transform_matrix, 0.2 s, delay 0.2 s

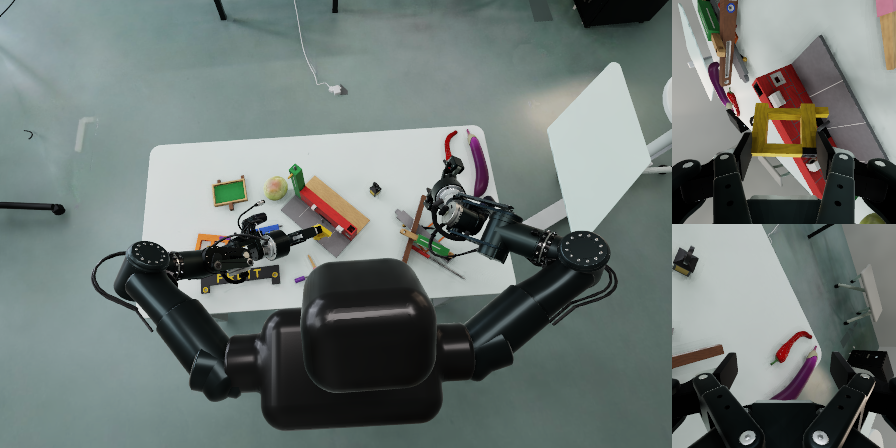R 459 -292 224, 71 -9 -70, 60 -46 66, 87. L 351 69 120, 39 -72 -58, 5 64 -77, 59. Camera 9 17 1214, 31 -1 -95, -7 -100 -1
right matrix: 0.379 0.597 0.707 0.459 0.885 -0.458 -0.088 -0.292 0.271 0.659 -0.702 0.224; gripper: 0.087
left matrix: -0.921 0.053 0.387 0.351 -0.266 0.641 -0.720 0.069 -0.286 -0.766 -0.576 0.120; gripper: 0.059

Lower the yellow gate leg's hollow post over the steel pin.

right matrix: 0.378 0.597 0.708 0.459 0.885 -0.456 -0.089 -0.292 0.270 0.660 -0.701 0.224
left matrix: -0.875 0.332 0.352 0.361 -0.026 0.694 -0.720 0.067 -0.483 -0.639 -0.598 0.120; gripper: 0.019
